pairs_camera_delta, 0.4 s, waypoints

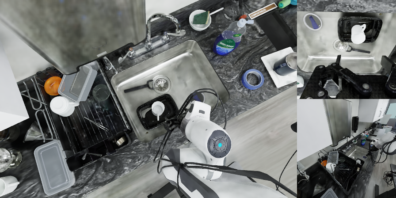R 118 68 833, -19 -15 97, -89 45 -10, 88. Camera 975, 0 -23 -97

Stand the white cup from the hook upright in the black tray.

position x=-4 y=-5 z=-3 rotation rx=+0.4 ry=-0.5 rz=+0.8 grip=+1
